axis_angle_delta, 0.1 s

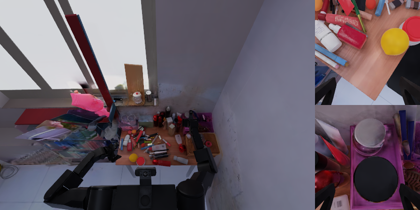R 603 -326 189, 63 -2 -78, -3 -100 0, 86. L 356 280 133, 33 -47 -82, -82 -57 0, 85. Camera -74 -65 1241, 64 1 -77, -1 -100 -2

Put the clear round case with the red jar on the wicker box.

right position: -3.4 1.5 1.4; rotation: 0.04 -0.11 0.99 4.0; gripper: 8.6
left position: 0.0 0.0 0.0; rotation: 0.08 -0.04 -1.00 0.1; gripper: 8.6
